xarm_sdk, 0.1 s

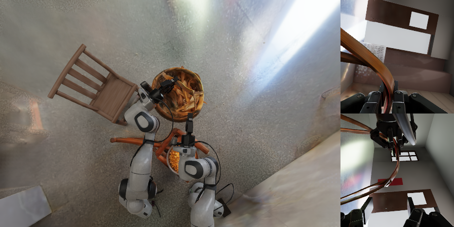R 605 -111 718, 99 -6 12, -12 -2 99, 60. L 792 -34 749, 62 -77 13, 6 22 97, 15. Camera 494 -27 1722, 11 2 -99, 1 -100 -2
right.set_servo_cartesian([604.9, -110.9, 718.2, 83.2, -1.5, 86.5])
right.set_gripper_position(579)
left.set_servo_cartesian([791.9, -33.6, 749.3, 82.3, 10.5, 37.5])
left.set_gripper_position(145)

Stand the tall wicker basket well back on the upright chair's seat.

right.set_servo_cartesian([599.3, -109.7, 716.2, 83.4, -2.0, 86.3])
right.set_gripper_position(575)
left.set_servo_cartesian([777.8, 12.1, 773.6, 81.3, 12.5, 43.9])
left.set_gripper_position(2)
